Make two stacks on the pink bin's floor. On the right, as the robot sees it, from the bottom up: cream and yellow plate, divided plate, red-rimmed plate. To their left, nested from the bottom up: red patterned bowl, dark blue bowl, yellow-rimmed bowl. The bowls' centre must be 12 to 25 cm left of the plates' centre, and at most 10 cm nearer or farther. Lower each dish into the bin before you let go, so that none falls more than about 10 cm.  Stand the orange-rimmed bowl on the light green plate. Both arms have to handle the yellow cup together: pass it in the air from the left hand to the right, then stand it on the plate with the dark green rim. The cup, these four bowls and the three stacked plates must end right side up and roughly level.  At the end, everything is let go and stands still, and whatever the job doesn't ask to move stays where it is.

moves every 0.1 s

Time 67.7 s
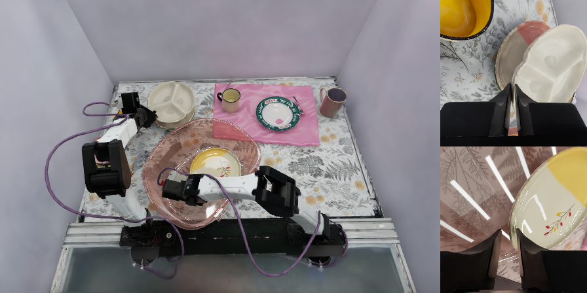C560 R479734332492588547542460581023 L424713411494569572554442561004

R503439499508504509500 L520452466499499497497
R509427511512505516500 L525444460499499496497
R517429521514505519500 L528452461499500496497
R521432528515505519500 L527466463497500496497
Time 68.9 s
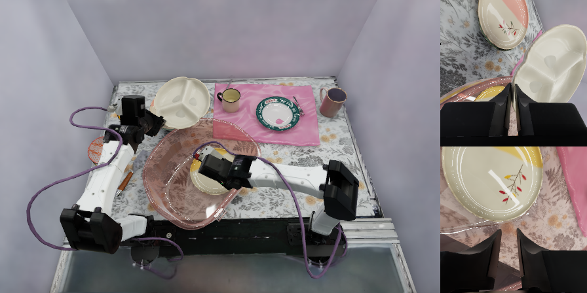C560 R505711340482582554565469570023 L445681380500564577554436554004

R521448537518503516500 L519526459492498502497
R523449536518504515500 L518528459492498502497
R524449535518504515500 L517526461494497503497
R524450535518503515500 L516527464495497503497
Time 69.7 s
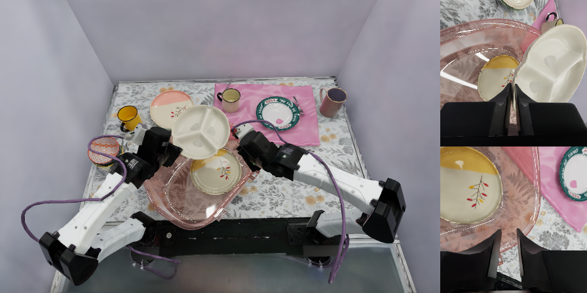C560 R524697353472571564579480557023 L461689354506567574558438552004

R534460533517504511500 L508543474495492506497
R538464532517504509500 L507545478495492507497
R534462533518503510500 L506546482496491507497
R537464532518503509500 L504548485496491508497
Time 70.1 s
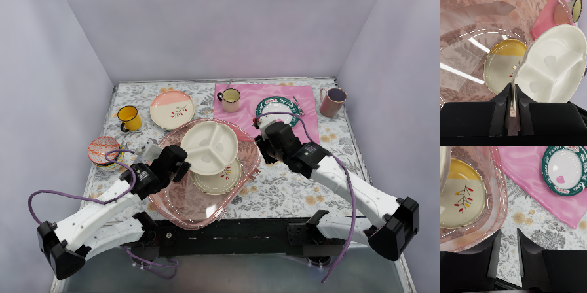C560 R537695359471567568585486550024 L467699345507571570559440554004

R534461533519503510500 L503550488496490509497
R533459534521502510500 L502552491496491510497
R532459534522502510500 L501554494496491511497
R533460534522502509500 L498554498496493512497
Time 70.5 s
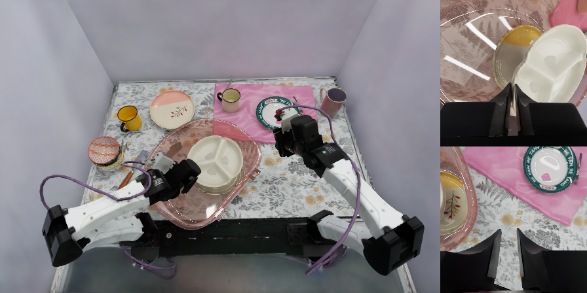C560 R550693365470562572591494542024 L472712339504577564560447560004

R533459534522502508500 L497554502496494512497
R522460528521500505500 L494540505499495511497
R520460527522499503500 L492538505500496509497
R519461525522499502500 L492536505501497508497
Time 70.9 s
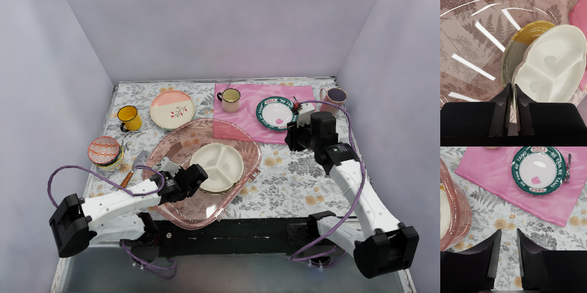C560 R558691369468557575593502538024 L473722338500579561561452563004

R522462526522500502500 L491538504502497508497
R520463524521501500500 L489534503501497509497
R515463522521500498500 L488525502501498509497
R513464521520499497500 L489516503502498509497
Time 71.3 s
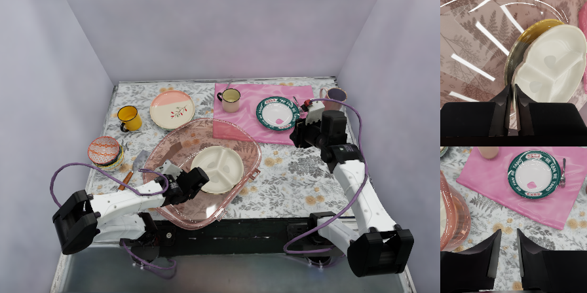C560 R562690372465552578593507536024 L473727339500580561560452564004

R516466521519501496500 L489513503502498508497
R518467521519502496500 L487515502501498509497
R515469520518501495500 L485516501501498510497
R515470520518501495500 L485515500500498510497
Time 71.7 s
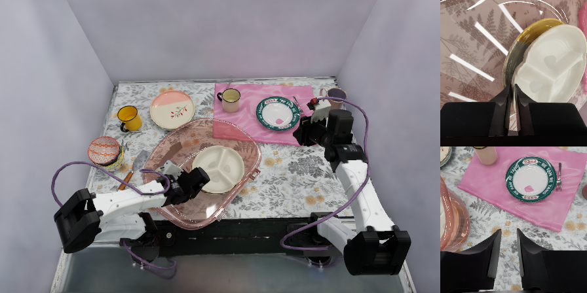C560 R565688374465549580593510535024 L473729339499580561560452564004

R515471520517501494500 L486510500501498509497
R515471519517501494500 L490503502502498506497
R513471518517501493500 L489503500501499506497
R511471517517501493500 L490504500500499506497
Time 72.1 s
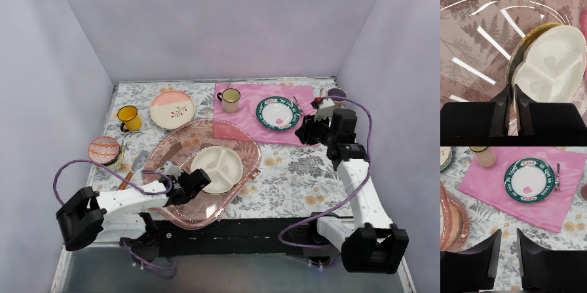C560 R567688375464548580593512535024 L472730340495578562561453564004

R509471516517501492500 L492503499499500505497
R509472515516501492500 L495502498
R510473515516502492500 L497502497
R510473515516502492500 L497502496
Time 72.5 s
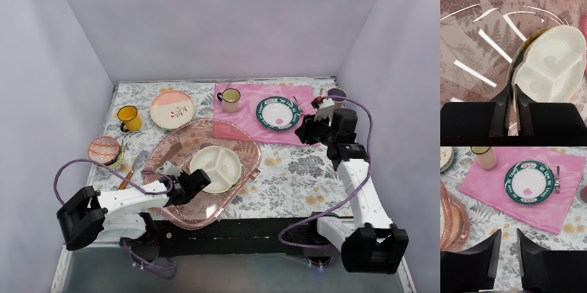C560 R567687375464546581593511536024 L471730340493577563562454564004

R510474514515502492500 L498502496
R509477512513502493500 L498502496
R506480509510502495500 L498501496
R504485506507501497500 L498501496
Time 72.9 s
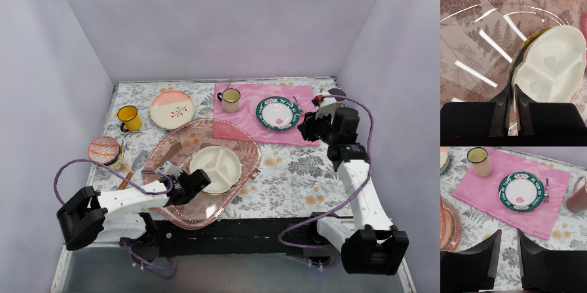C560 R569683378467541585594501535024 L471730340493577563562454563004

R502490503504501499500 L499501496
R500494502 L499501497
R499496500 L499501497
R499497500 L499501497
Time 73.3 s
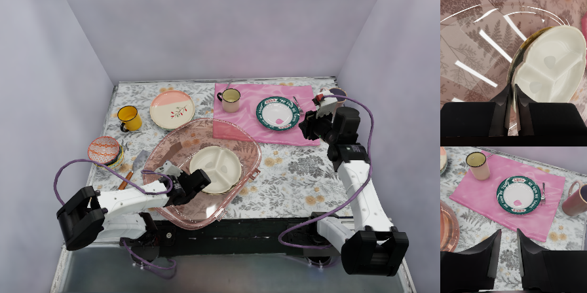C560 R569682379468539587594499535024 L471730340493578563562454564004

R499497500 L500501497
R498497500 L500501497
R499498499 L500501498
L500501498
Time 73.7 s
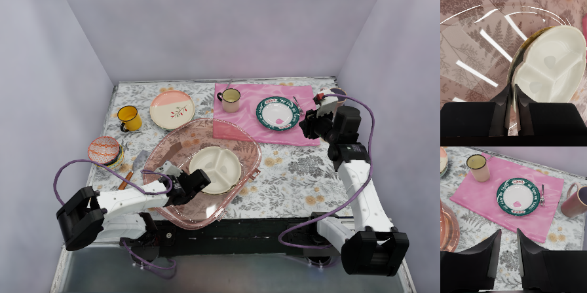C560 R569680379468538587594499535024 L470730340493578562562455564004

R499503499 L500501498
R499503499 L501501498
R499503499
R499503499
R500503499
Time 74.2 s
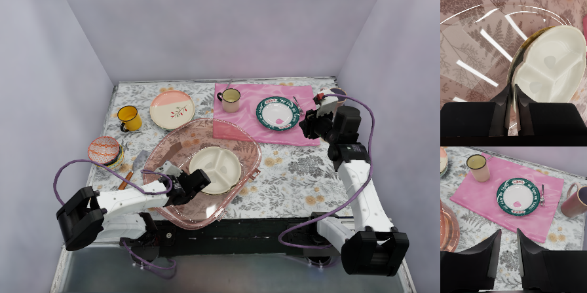C560 R569680379468538587594499535024 L470730339493578562562455564004

R500503499 L500501500500500500523
R500503499 L500500499500500500523
R499502499 L498498498500500500520
R500502499 L492500494
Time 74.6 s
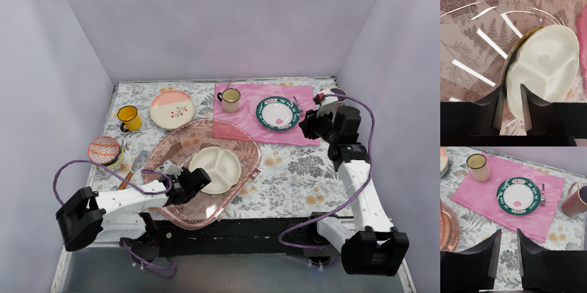C560 R569681379468538587594500535024 L471729340494578563561453563026

L483483489498502503500
L476466485499504504500
L473448495500509504500
L472441506500513506500
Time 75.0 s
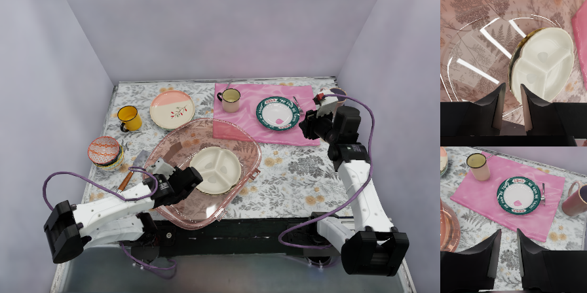C560 R569681379468539587594500535024 L465718337496578562564454561026

L468448520499515510500
L469455526498518513500
L473461531497521513500
L478461535498523511500
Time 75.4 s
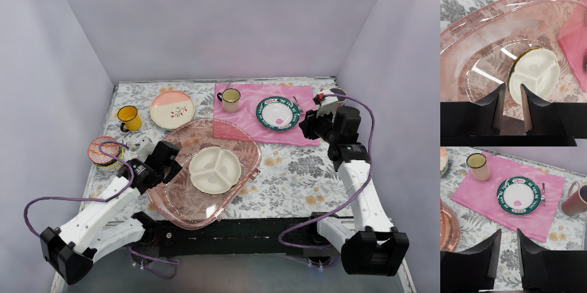C560 R569681379468539587594500535024 L454702345495579561572461557026

L483466535499523510500
L486471534500523508500
L487476533500522507500
L486476534502520506500
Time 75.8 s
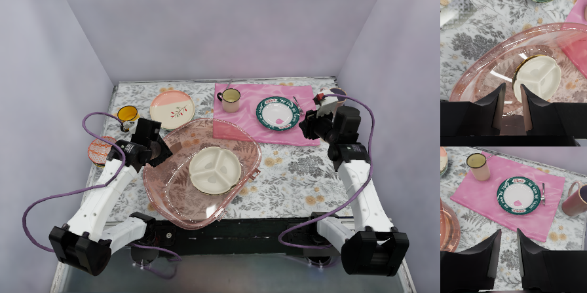C560 R569681379468539587594500535024 L446694354498582557583470547026

L483477538503519505500
L482481539503519505500
L479486541504518505500
L478490541504518506500
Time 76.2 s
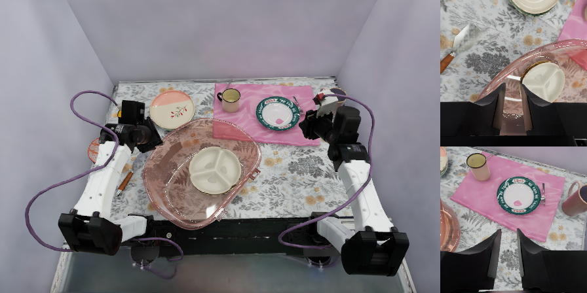C560 R569681379468539587594500535024 L438690363501583555590475537026

L478495542505518505500
L477497544506518505500
L476501545507517505500
L475503547509516505500
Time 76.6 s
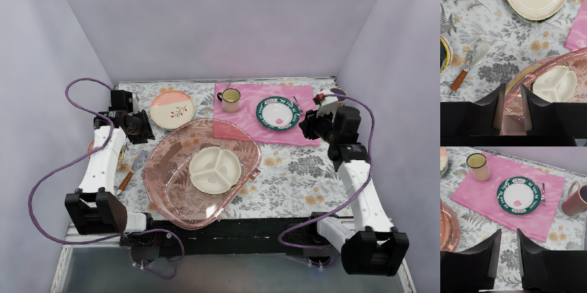C560 R569681379468539587594500535024 L430693371504586551594480526026

L475504549510516505500
L474504551511515505500
L474503553511515505500
L474503554511515505500
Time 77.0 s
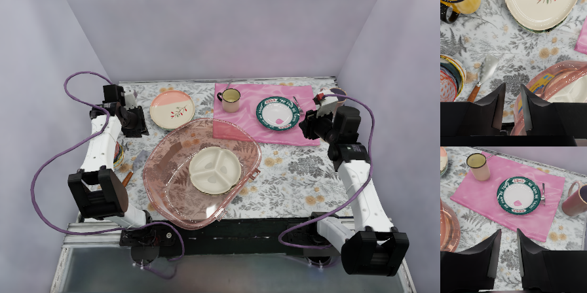C560 R569681379468539587594500535024 L422698380508586550597483515026

L474502554510515505500
L474501555510514505500
L474499555509514506500
L475498555508514506500
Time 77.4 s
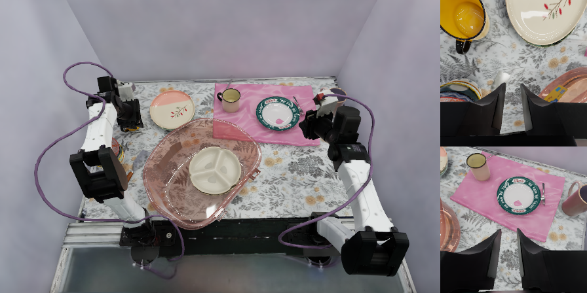C560 R569681379468539587594500535024 L414701392510586550599487503026

L476498554506514506500
L477500550503515506500
L485501534502511504500
L488505528500511504500
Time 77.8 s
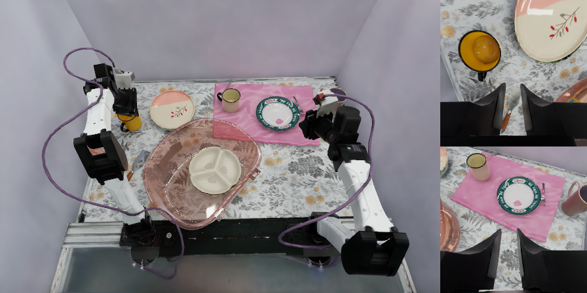C560 R569681379468539587594500535024 L408701405511587549599492492026

L490507523498510504500
L489505529499511505500
L491506523499508504500
L495512514498507503500
